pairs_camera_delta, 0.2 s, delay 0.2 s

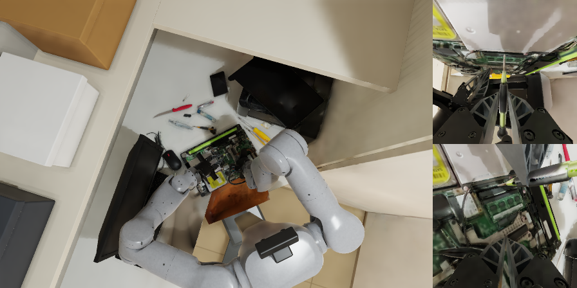R 94 63 1284, -31 -30 90, -1 -95 -32, 0. L 25 57 1231, 74 -45 50, -58 -80 15, 13. Camera 1309, 0 -18 -98

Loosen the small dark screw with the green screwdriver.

R: position x=+0 y=+0 z=+0 | L: position x=-6 y=+7 z=+9 rotation rx=-5.8 ry=-8.5 rz=+1.5 grip=-5
